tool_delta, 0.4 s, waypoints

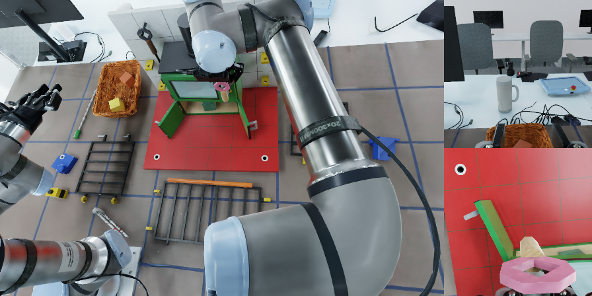R -89 599 463, 0 100 0, -99 0 14, 22. L -640 530 468, 10 26 96, 99 0 -10, 46. Camera 895, -15 91 38, 99 16 0

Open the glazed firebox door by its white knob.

R575521500499500541479 L500500500500500500499
